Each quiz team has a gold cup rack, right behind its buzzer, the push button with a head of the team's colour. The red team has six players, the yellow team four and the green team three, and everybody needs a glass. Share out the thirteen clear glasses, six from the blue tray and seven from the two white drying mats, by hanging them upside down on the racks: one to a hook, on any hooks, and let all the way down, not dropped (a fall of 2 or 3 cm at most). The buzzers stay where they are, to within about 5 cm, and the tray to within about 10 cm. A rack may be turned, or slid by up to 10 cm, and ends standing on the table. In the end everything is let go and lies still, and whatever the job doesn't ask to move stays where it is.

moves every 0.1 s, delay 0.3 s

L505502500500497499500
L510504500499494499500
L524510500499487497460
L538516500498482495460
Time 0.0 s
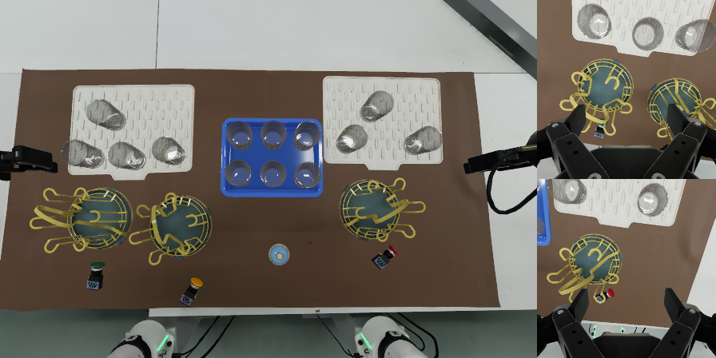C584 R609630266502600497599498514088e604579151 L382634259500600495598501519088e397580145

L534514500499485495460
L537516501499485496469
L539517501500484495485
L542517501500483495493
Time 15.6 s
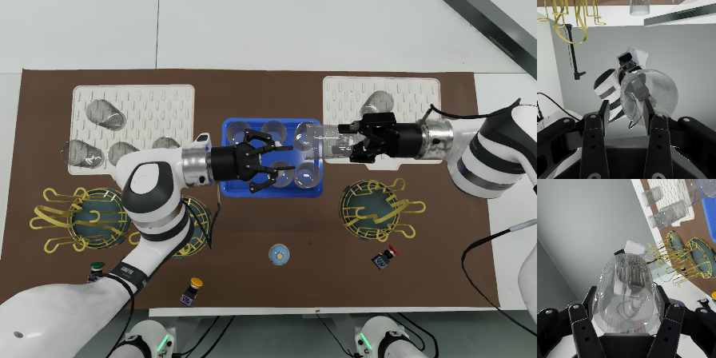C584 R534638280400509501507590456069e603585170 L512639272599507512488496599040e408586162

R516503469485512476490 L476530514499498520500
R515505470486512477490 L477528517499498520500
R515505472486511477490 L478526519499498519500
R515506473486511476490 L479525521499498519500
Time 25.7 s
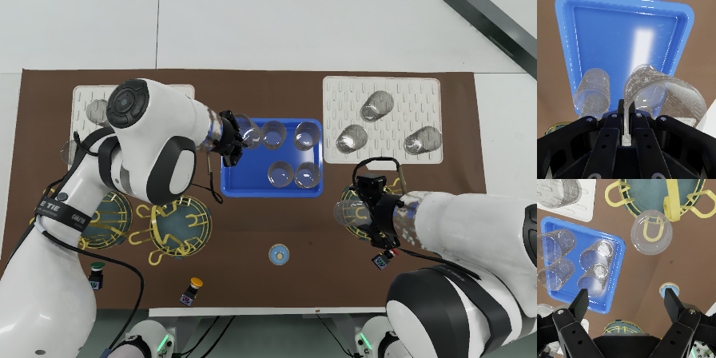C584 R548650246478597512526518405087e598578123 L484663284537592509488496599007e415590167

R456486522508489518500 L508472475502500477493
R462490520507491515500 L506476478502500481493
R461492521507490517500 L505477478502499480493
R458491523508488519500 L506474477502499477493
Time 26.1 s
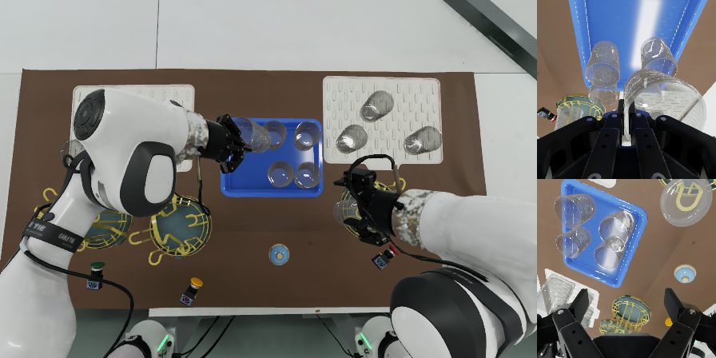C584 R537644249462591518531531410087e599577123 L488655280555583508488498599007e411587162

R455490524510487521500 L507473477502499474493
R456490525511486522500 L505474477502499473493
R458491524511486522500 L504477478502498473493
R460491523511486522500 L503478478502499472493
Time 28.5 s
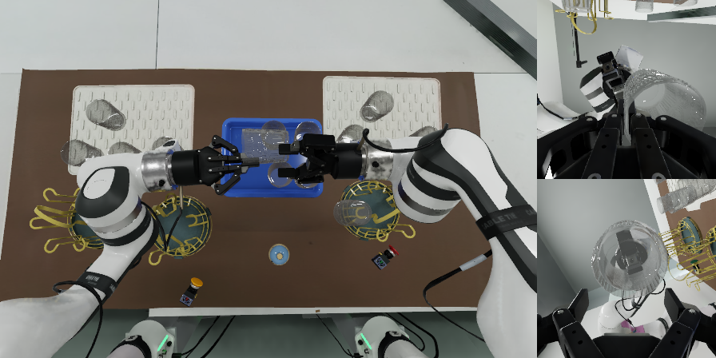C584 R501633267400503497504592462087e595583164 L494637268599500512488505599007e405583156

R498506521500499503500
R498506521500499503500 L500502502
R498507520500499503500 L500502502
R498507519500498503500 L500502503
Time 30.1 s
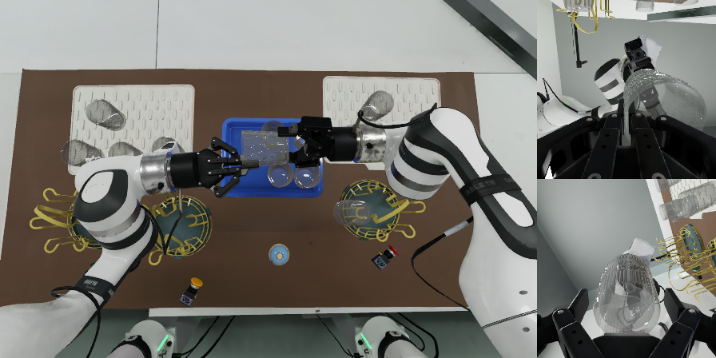C584 R500637277400500496502592462087e593588174 L494636267599500512488504599007e405583154

R500498497
R500498497
R500499497
R501499497
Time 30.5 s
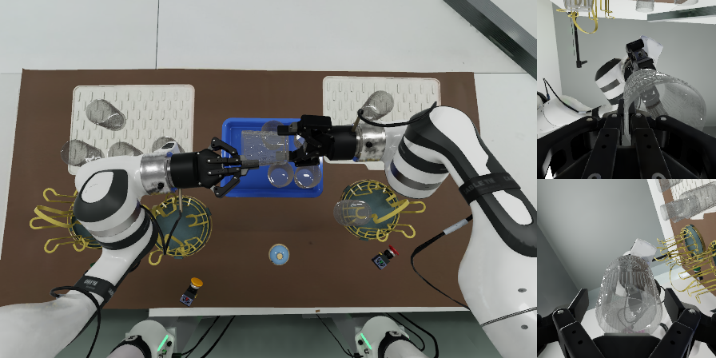C584 R500636277400500496501592462087e593588174 L494636267599501512488504599007e405583154

R502499498
R502499498
R502500498
R501501498
R500503497
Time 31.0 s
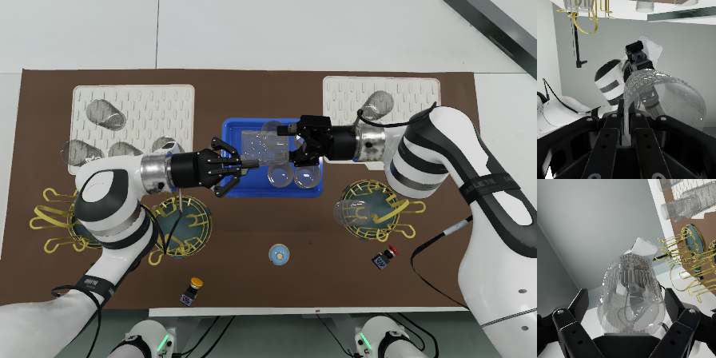C584 R500636277400500495501593462087e593588174 L494636267599501512488505599007e405583155

R500503498
R500502499
hold
hold
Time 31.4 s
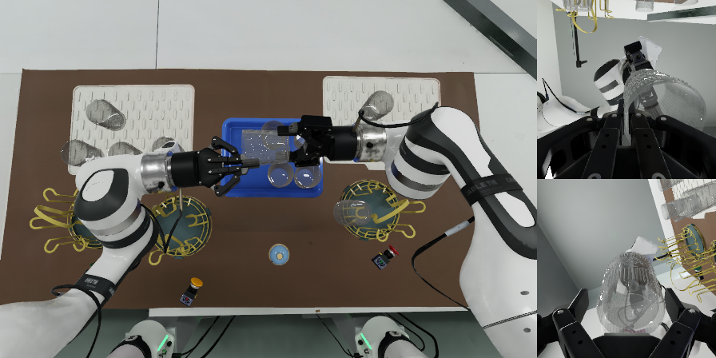C584 R500636276400500495501593462087e593588174 L495636268599500512488505599007e405583155

hold
hold
hold
hold
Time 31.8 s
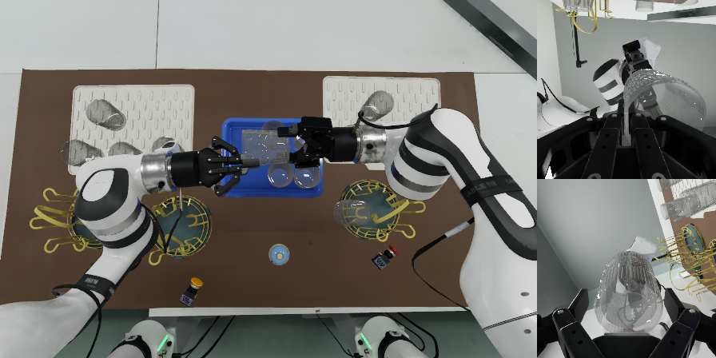C584 R500636276400500496501592462087e593588173 L495636268599500512488505599007e405583155

R500500500500499500460
R500500500500499500460
R500500500500499500460
R500500500500499500460
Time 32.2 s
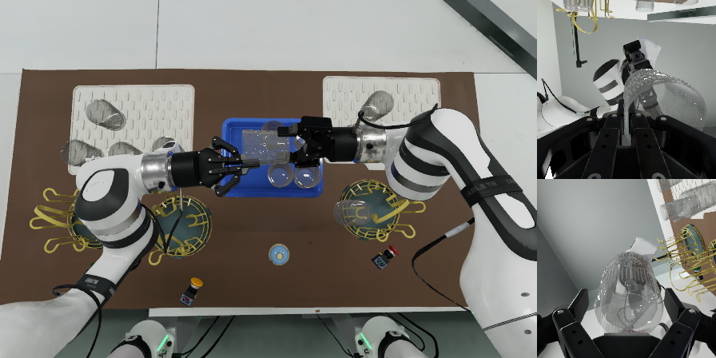C584 R500636276400500496502592462087e593588173 L495636268599500512488505599007e405583155

R499499500500499500460 L500501498
R499499500500499500460 L500501498
R499499500500499500460 L499501498500500500533
L499501498500500500533
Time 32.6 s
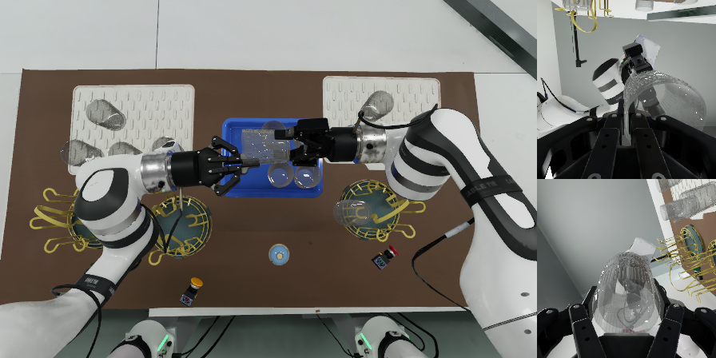C584 R500636276400500496502592462068e593588173 L495636268599500512488504599007e405583155

R501499500 L496501498500500500533
R504499500 L492501498500500500522
R508499500 L485501498500500500509
R512499500 L478501498
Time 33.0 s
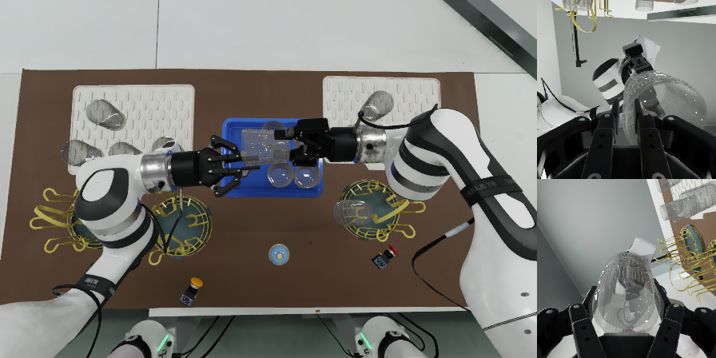C584 R500636276400500496502592462068e593588173 L495636268599500512488505599025e405583155

R519500497500499497490 L469504497500501503500
R524501493500499494490 L463507496500501507500
R532501485500499487490 L458514494499501514500
R538500477499500482490 L455518494499501520500
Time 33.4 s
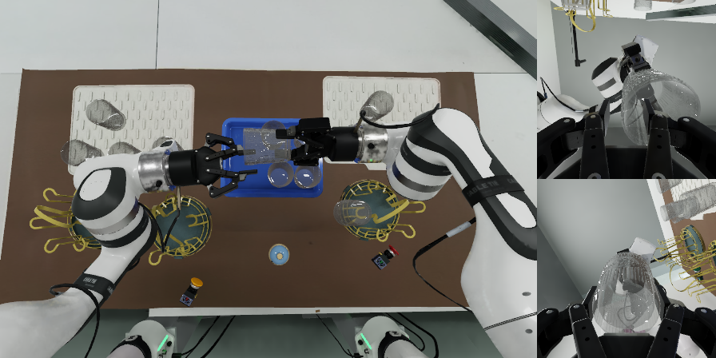C584 R501636277400500497501592462068e594587173 L493635269599500513487504599040e405583155

R543498470499501478490 L454522495499501523500
R544498467499503476490 L455525497499500525500
R535498471499503481490 L466520498499500520500
R534500470499503481490 L468522500499499520500
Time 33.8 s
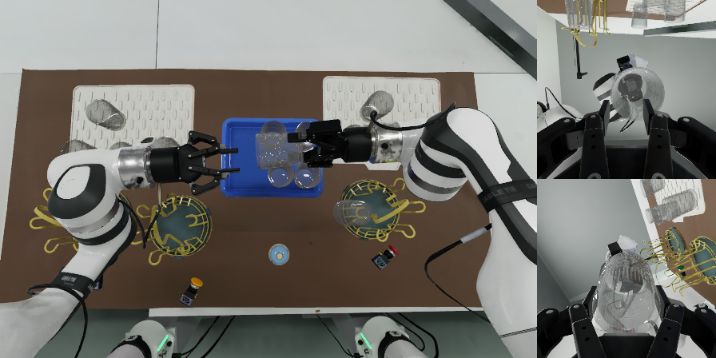C584 R509639275401512495513592463068e596585170 L482639270599512512488504599040e403582153

R536504468499503480490 L468526502499500522500
R530506475499503483490 L473523502500500518500
R533504474500503482490 L470523503500500519500
R536504472500503480490 L467526503500500521500
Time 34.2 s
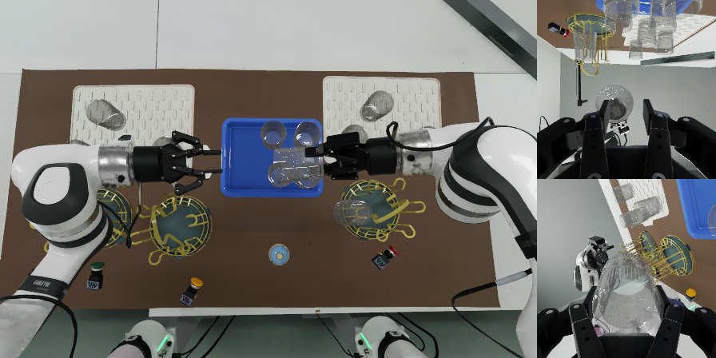C584 R520638267406533495532587463068e599580158 L473645269594532512487502599040e401581150

R531503477500503484490 L471522502499499518500
R533501474500504483490 L469521503499499519500
R536502472500504481490 L466524503499500522500
R530503477500504483490 L470520502499500519500
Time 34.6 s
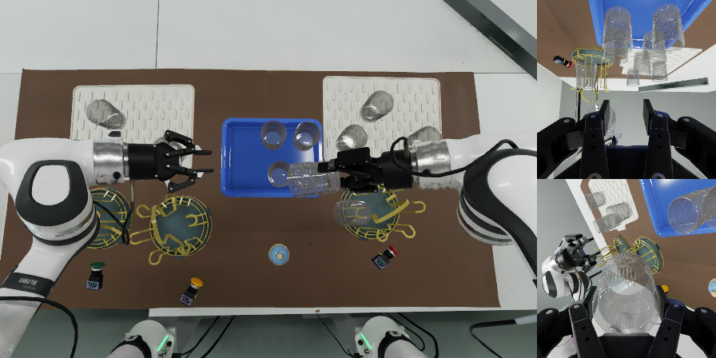C584 R529640260414550496548580464068e601578148 L466652271587549511487501599040e401581150

R532501475501504482490 L469521503500500519500
R534502472501503480490 L467525503500500521500
R529503477501503483490 L471522502500500518500
R531501475501503483490 L470523504499500519500
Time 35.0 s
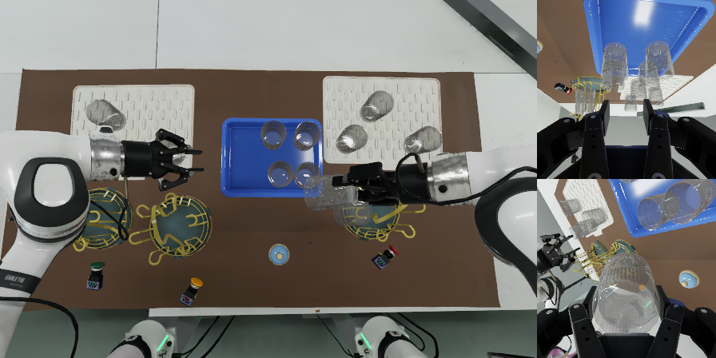C584 R538641253424565497561570463068e603577139 L458658272576564511487499599040e401581150

R535502472501503481490 L468526505499500522500
R530502477500503484490 L473523505499500519500
R532501473500503482490 L473524506499500519500
R536501470500503480490 L471528507499500521500
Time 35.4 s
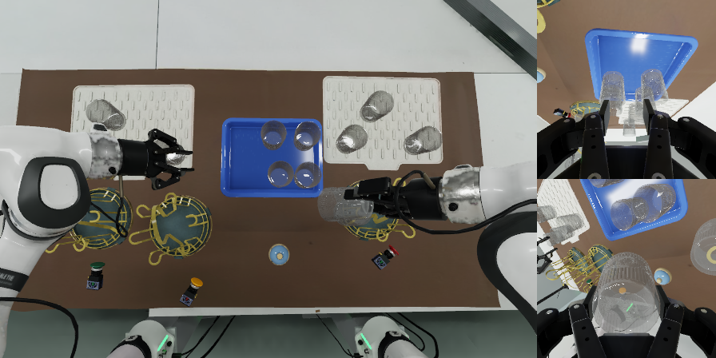C584 R546642247437577498572558463068e604577131 L450664272564577510487498599040e401581150

R531501474500503483490 L475525507499500518500
R533500472501503482490 L474526508500500519500
R536500469501503480490 L471528509500501521500
R531500474501502483490 L475524507499501518500
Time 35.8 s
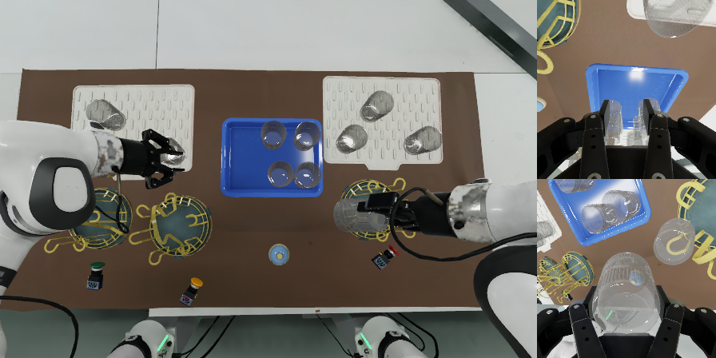C584 R555644241452588499582544463068e604577124 L443669273548587510486497599040e401581151

R530499474501502483490 L476523507499500518500
R530500476501503484490 L476522507499500518500
R530500478501503484490 L476521507499500518500
R523499483501503488490 L482517506500501514500
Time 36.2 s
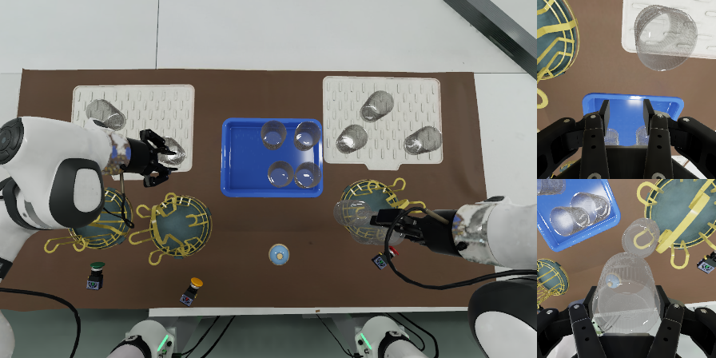C584 R563644234468595500588529462068e603579116 L436675274532594509487495599040e402582153

R520499485501502488490 L484515506500501513500
R519498487501502489490 L485514506500501512500
R518498488501502489490 L485513505499501512500
R517498489501502490490 L486512505499501511500
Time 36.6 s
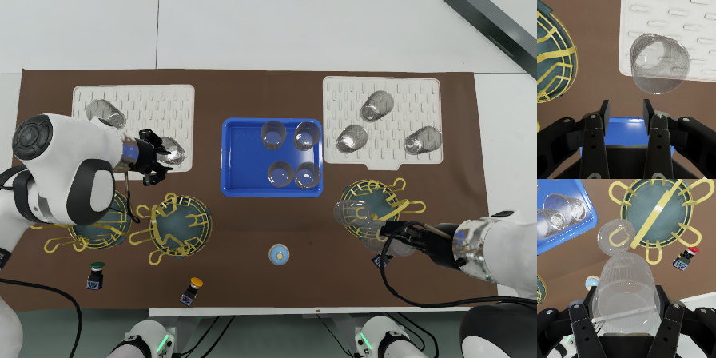C584 R570645229481598500591517462068e602580111 L431680275518598508487494599040e403583155

R517497490501502491490 L487511505499501510500
R514497491501502493490 L488509503499501508500
R514497492502502492490 L488509503499501508500
R515497491502502492490 L487509502499501509500
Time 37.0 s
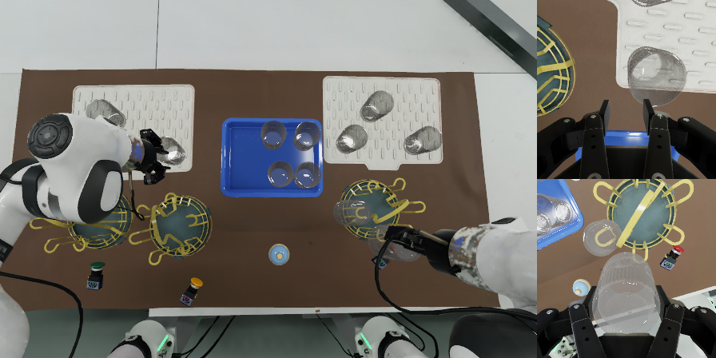C584 R573646226490600500592509461068e602580109 L428682276510599508488493599040e403583156

R514496491502502492490 L487508502499501509500
R512496493502502494490 L490507502499501507500
R510495495502502496490 L491506501499501505500
R509496496501502497490 L491505501499501505500
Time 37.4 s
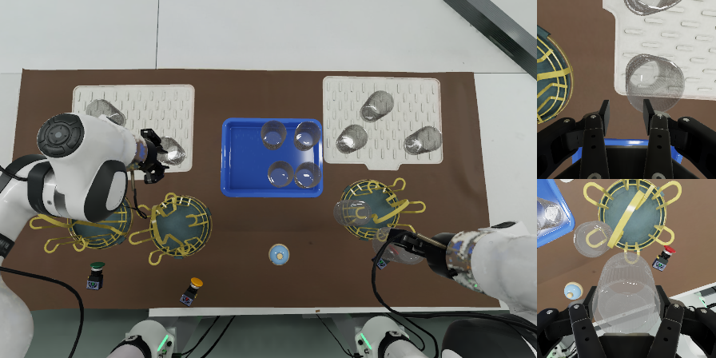C584 R575646225496600500592504461068e601581108 L427684276504600508488493599040e404584157

R509496496501502497490 L491505501499501504500
R509496497501501497490 L491505501499501504500
R506496497 L493504501499500503500
R504497498 L495503500
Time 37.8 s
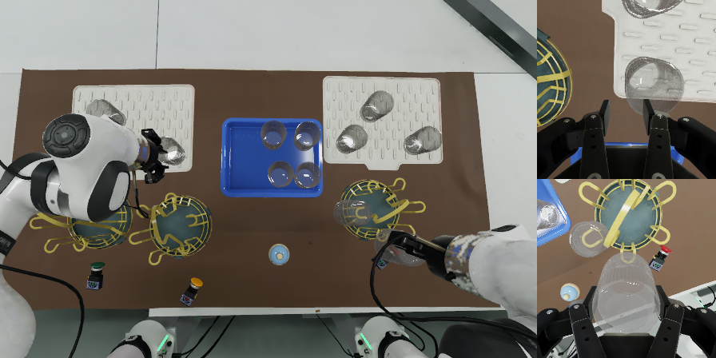C584 R576646224498600501592502461068e601581107 L426684277502600508489492599040e404584158

R502498498 L497501500
L498500499
L498499499
L498499499
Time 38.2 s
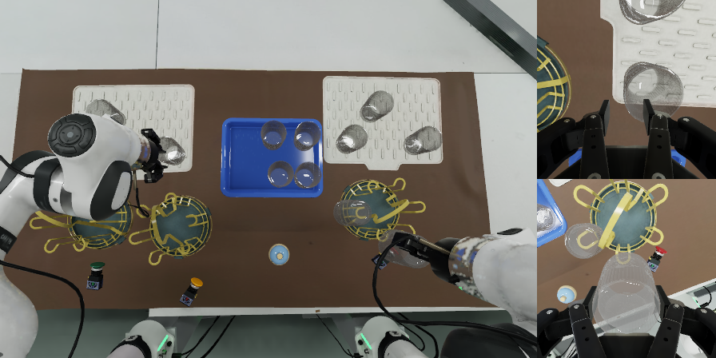C584 R578645223500600502592500460068e601582106 L425686277499600508489492599040e404584159

hold
hold
hold
hold
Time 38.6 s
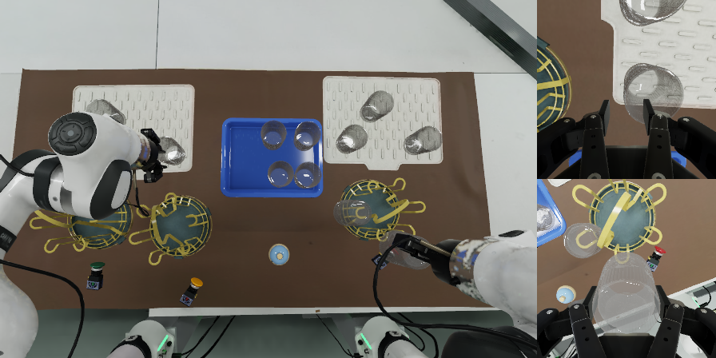C584 R578645223500600502592500460068e601582105 L424686277499600507489493599040e404584159

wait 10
R499505502 L501505499
R499510502 L501511499
R499520502 L501521499
R499528502 L501530500
R498534503 L501534501
R497536502 L501535503
